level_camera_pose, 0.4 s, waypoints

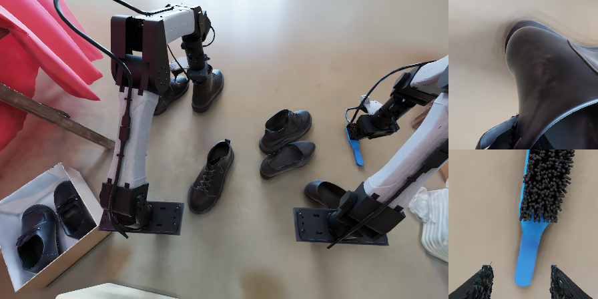R 471 624 367, 0 100 0, 100 0 7, 44. L -110 551 572, 0 100 4, 3 -4 100, 9. Camera 705, -4 89 46, 100 4 0
R618656342500600500600500507044 L472638393500600504503496600009

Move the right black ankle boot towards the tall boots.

R590644346510599490568501573052 L473634392500600502504498600000
